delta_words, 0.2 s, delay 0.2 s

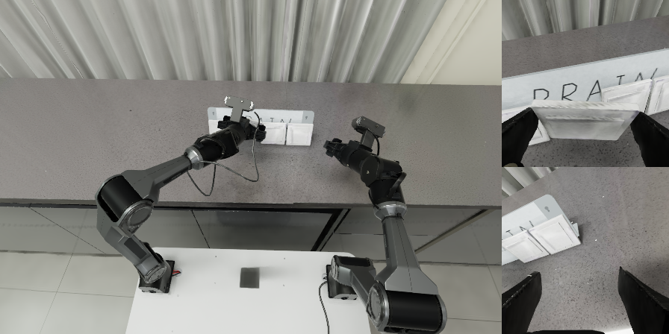R 242 625 461, -10 65 75, 90 38 -21, 66. L -18 645 577, 26 56 79, 94 3 -33, 86. Camera 785, -1 84 54, 100 1 0

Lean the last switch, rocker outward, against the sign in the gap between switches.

R right 67 up 5 near 21 tipaway 7 cw 1 tipright 26 open 1 L left 9 down 19 away 5 tipnear 5 ccw 16 tipright 1 close 41
